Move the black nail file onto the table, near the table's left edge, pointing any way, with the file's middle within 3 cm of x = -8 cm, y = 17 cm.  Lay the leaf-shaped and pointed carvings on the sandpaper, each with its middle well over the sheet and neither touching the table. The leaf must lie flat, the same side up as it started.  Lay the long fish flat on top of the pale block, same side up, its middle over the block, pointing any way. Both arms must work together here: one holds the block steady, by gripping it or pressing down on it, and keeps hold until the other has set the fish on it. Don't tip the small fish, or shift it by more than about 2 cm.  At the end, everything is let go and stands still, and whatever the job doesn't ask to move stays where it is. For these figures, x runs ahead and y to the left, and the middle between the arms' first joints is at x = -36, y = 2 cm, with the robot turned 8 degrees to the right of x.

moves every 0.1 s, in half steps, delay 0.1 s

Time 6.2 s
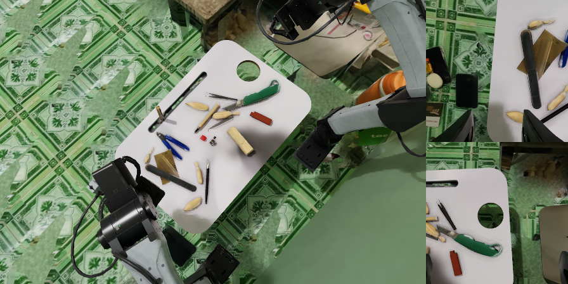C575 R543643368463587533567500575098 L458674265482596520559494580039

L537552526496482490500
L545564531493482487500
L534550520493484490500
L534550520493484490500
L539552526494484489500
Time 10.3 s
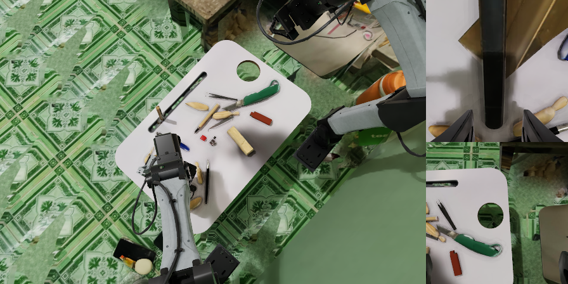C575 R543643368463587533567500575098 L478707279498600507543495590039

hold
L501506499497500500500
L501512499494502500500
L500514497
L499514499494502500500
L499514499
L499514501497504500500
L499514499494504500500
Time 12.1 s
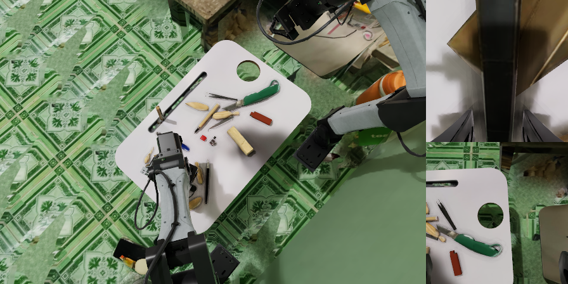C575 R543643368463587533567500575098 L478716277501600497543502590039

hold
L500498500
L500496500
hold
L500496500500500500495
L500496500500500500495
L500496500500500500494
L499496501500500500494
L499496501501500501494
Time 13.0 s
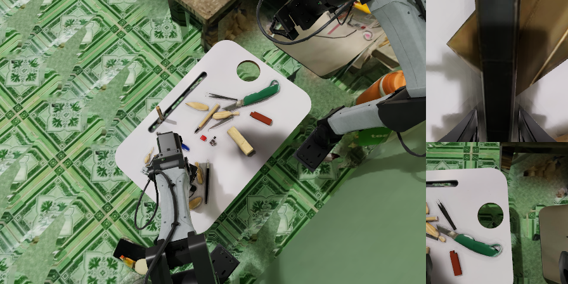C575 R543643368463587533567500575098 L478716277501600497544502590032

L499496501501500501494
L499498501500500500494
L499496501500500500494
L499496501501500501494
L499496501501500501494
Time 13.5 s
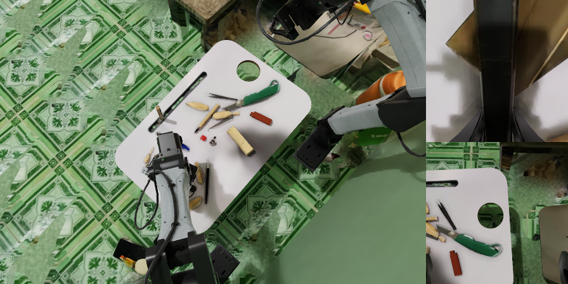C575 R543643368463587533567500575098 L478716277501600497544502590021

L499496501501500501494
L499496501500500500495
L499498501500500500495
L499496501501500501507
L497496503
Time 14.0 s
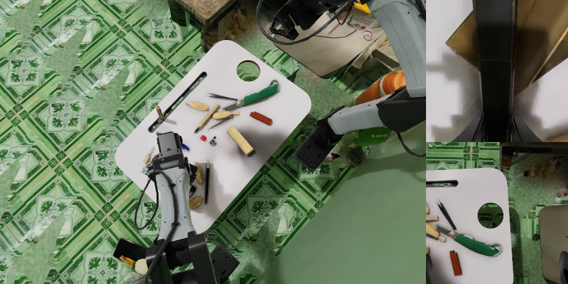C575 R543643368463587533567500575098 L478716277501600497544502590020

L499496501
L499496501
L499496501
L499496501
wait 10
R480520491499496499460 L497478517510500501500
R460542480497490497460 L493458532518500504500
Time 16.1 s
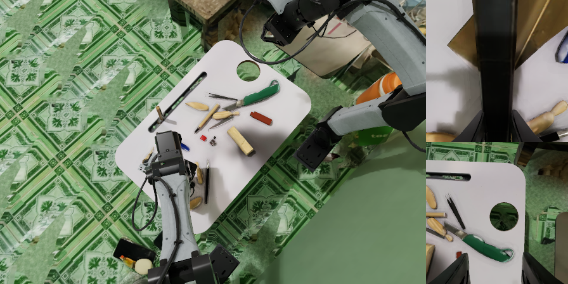C575 R533653363463589527559500581041 L477708280498600507546495589020

R466538483499496496500 L476494465500518503500
R455546483499494496500 L469508446496520501500
R445560476496490493500 L464510435494524503500
R463546483497496494500 L473506453497522503500
R463544483499496493500 L479510459497522503500
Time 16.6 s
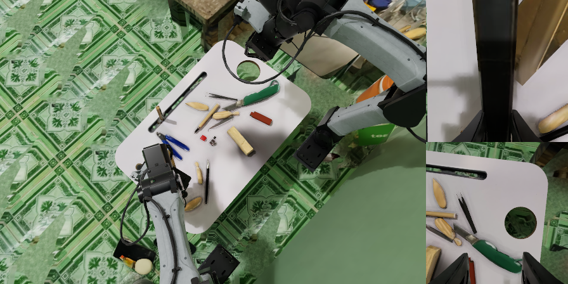C575 R524662358464590523553500585041 L473705273497600509554494584020

R456546481500494494500 L479518459494522503500
R445560476499490493500 L473522453494522503500
R463548483496494493500 L479516467496518501500
R465546481497494494500 L485522476494516500500
R455546480499494496500 L489530483492514497500
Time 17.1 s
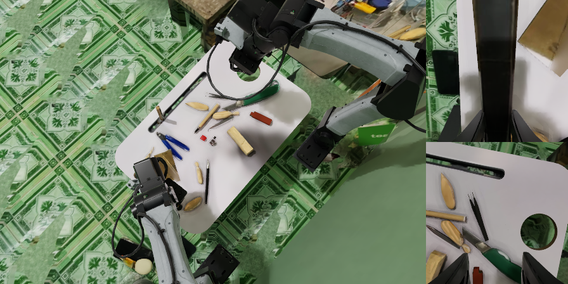C575 R515672353466592519547499588041 L470707265497600507562496578020

R445560470497490492500 L490540479487514496500
R463548480497494492500 L492536480489510497500
R463548480499494493500 L494534483490508496500
R455548480500492494500 L494530489490504496500
R445560473499488493500 L493532490490502496500
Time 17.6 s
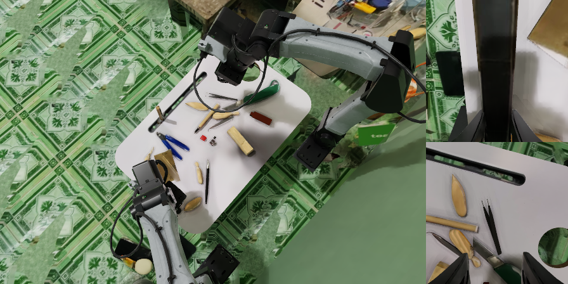C575 R506681349468593516541499591041 L469711263498600504567498574020

R463548480499492493500 L494528491490502496500
R462544481499494493500 L494520491493502496500
R453546479499492496500 L494516491494502497500
R444556474499490496500 L494514491
R444554477499488496500 L494514491
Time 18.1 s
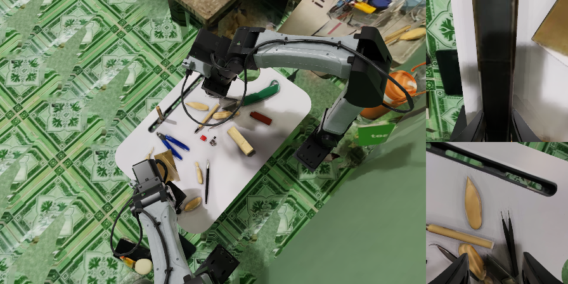C575 R499691344472595512534499594041 L469713263499600502567499574020

R449544483500490497500 L494514491
R452534486500490500500 L494514491
R462516490500492503500 L494514491
R469512494501496504500 L496514493
R472512497501496504500 L499510496
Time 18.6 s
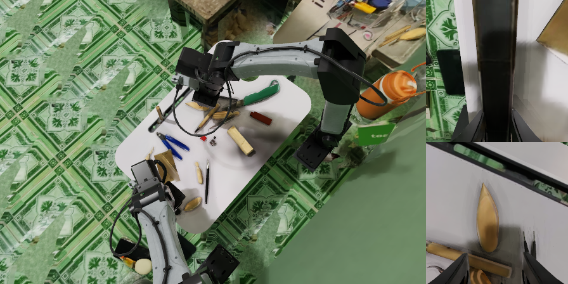C575 R492703341477597508529499596041 L468714263499600501567499574020

R476516496 L500506497
R480518494
R483516494
R489518494
R493524493
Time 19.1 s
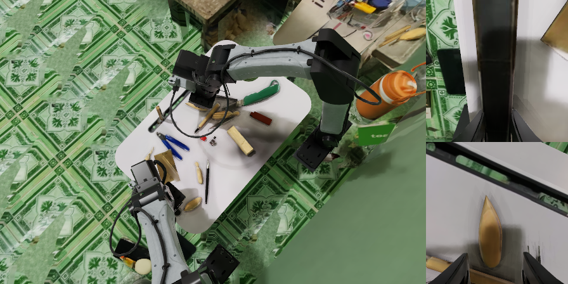C575 R489706341475596509528499596041 L468714262500600501568500574020

R497528494499498496500
R499526493
R499518493
R497510494
R497508494
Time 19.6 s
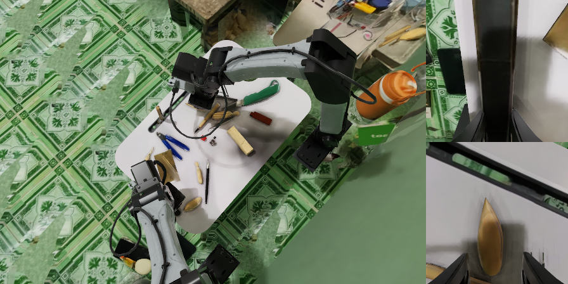C575 R489708341476597508528499596041 L468715262500600500568500574020

R497508494
R497508494
R497508494
R497508494
R497508494
R499506496
R500504497
hold
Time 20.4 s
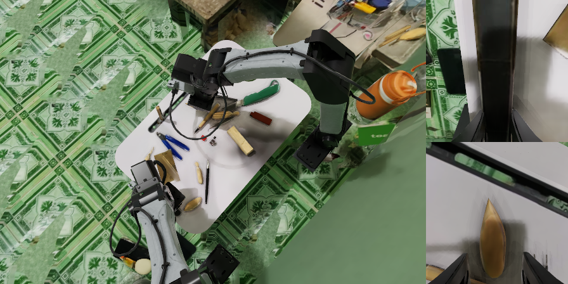C575 R489709340476597508528499596041 L468715262500600500568500574020

hold
R500508497501498499500
R499514496500496497500
R500516497
R500518500
R499516499500494497500
R500514497500494497500
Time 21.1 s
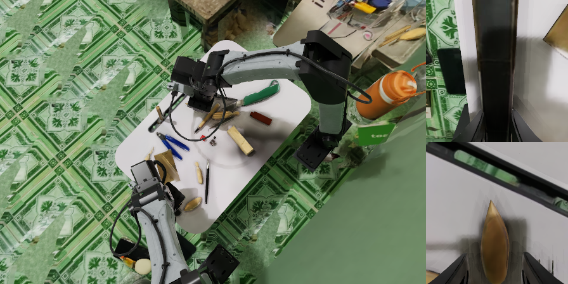C575 R489712340477597508527499596041 L468715262500600500568500574020

R500516497501494496500
R499516499500494497500
R499516499500494497500
R500516500500494497500
R500516500
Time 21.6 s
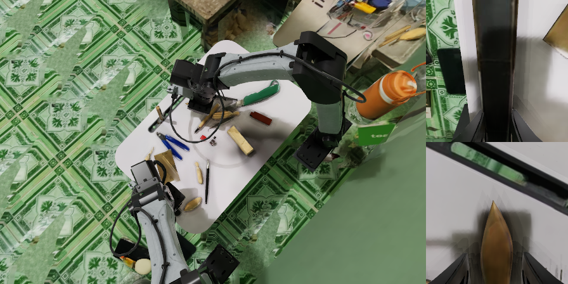C575 R489715339479598507525498597041 L468715262500600500568500574020

R500514500500496497500
R503516500
R504516499500498494500
R504516499500498494500
R500500500500500500500
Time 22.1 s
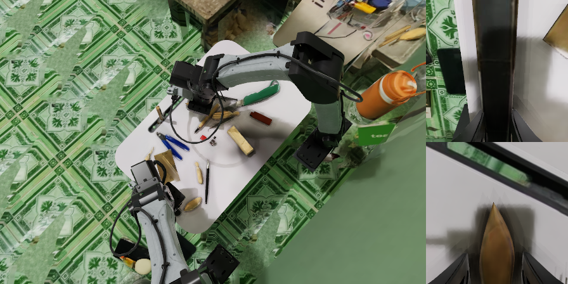C575 R489717339480598507525498597041 L468715262500600500568500574020

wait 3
R500502500500500500495 L500504503
R500500500500500500495 L500508503499502499500
R500502500500500500494 L500506503499502499514
R500500500500500500494 L500502500500502500512
R500500500500500500494 L500498503501500501507
R500502500500500500494
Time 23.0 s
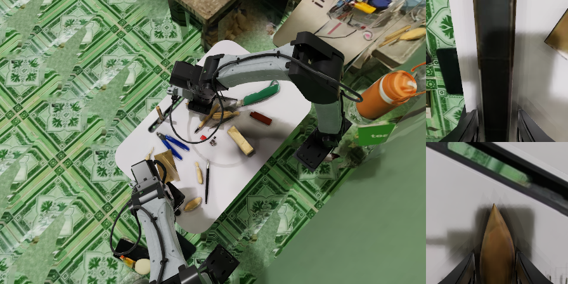C575 R489717339480598507525498597031 L468716262501600499568500573032

R501502499500500500494
R500500500500500500494
R503502500500500500494
R501502501500500500494
R503502500501500499495
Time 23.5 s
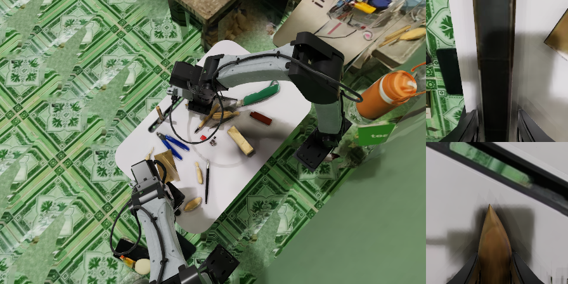C575 R488717339480598507524498597024 L468716262501600499568500573032

R503500500501500499495
R501500501500500500507
R501500501
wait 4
L490478516510500504500
L483456531520500509500
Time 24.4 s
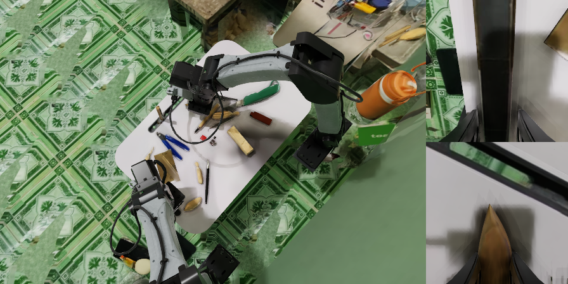C575 R488717339480598507524498597024 L468716262500600500568500573032

L486436523517504509500
L490422510513506507500
L494436500510522504500
L494454497510536504500
R490474504501500507500 L496470493507544504500
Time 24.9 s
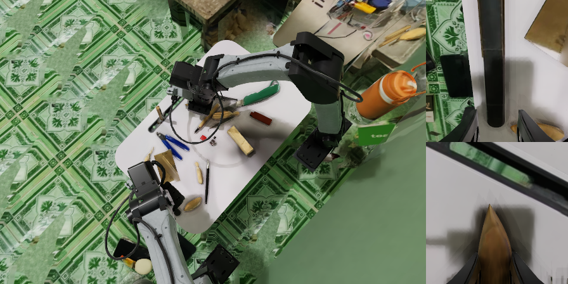C575 R488717339480598507524498597024 L468706263497600507571497570032

R476446507504500516500 L499474490506546503500
R470436510504500518500 L501480490504540501500
R469410500506496520500 L504486484503544500500
R468390493506490520500 L506488480503548500500
R461396463506486517500 L507490476503548500500
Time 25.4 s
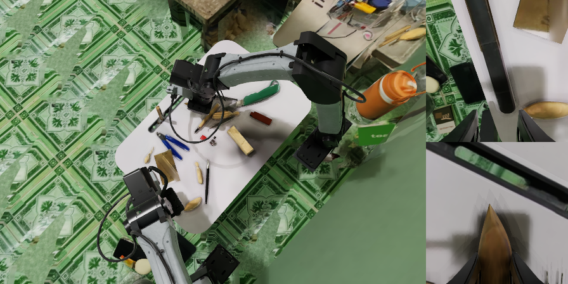C575 R488715339478597507524498597024 L468702261496599511584497553032

R452414438504482516500 L509492477503546500500
R455436423503482511500 L509496480501542499500
R459450422501484510500 L509496480501542499500
R459458425501488510500 L510496479501542499500
R462466425501490507500 L511494480501542499500
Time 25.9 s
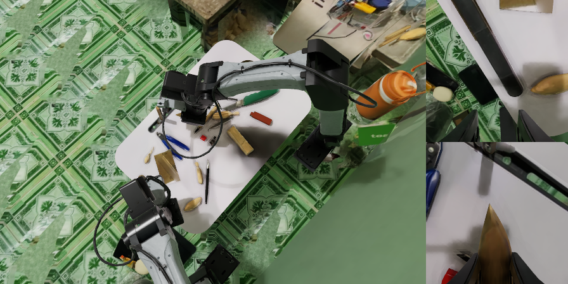C575 R483705327474596505512498599024 L468700257498599513595498531032

R464472423501490504500 L510494482501542499500
R464480423500490503500 L510496482501540499500
R464484426500490500500 L510496482501540499500
R464484423500490500500 L511496480501540499500
R461482421500490503500 L511494480503540497500
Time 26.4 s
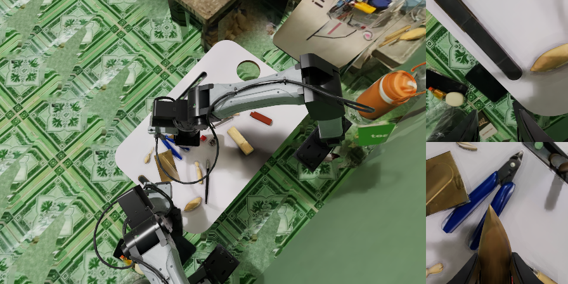C575 R478703308474596501500499600024 L470699253500599514600499507032

R462482422500492503500 L510496482503540497500
R465488422500492503500 L510494482503542497500
R464492423501490501500 L511496480503544497500
R469494432500492500500 L511496483503540497500
R472508446500492500500 L511496483503542497500
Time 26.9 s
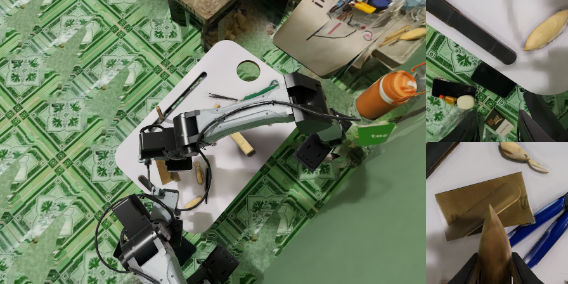C575 R472703292475597498490499599024 L470697249502599515599500485032

R476518462500494500500 L511494483503540497500
R480522472500496500500 L513494485503538497500
R480512477 L510496490503530497500
R477506480500496506500 L510496490503530497500
R476502482500498506500 L511498489503530497500
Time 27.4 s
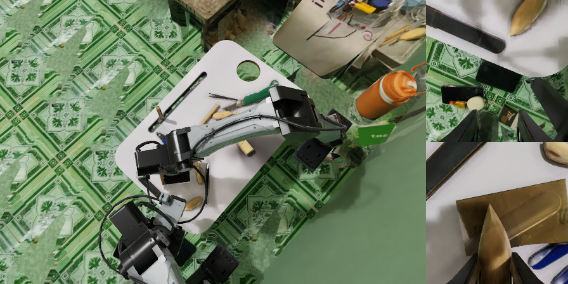C575 R472710285479598498485499599024 L471696245504599515594501466032

R477504486 L511496489504528496500
R480504486500498503500 L510496490504526496500
R480498489 L510498493503522494500
R479498490 L510498496503516494500
R482498490 L507500499503510494500
